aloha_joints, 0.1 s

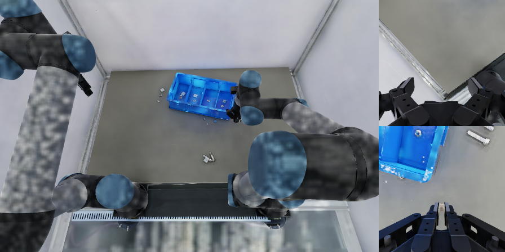R joints -183 -95 137 -131 -90 -4, 360 -188 96, 0 0 -100, 2 -100 0, 9. L joints -185 -115 101 -76 -91 35, 314 409 415, 1 -2 -100, -64 -77 1, 85. Camera -150 12 967, 48 3 -88, 0 -100 -4
[-3.227, -2.003, 1.759, -1.332, -1.586, 0.612, 1.00, -3.193, -1.664, 2.389, -2.293, -1.568, -0.074, 0.10]

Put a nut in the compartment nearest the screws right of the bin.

[-3.227, -2.003, 1.759, -1.332, -1.586, 0.612, 1.00, -3.159, -1.630, 2.253, -2.192, -1.568, -0.245, 0.00]
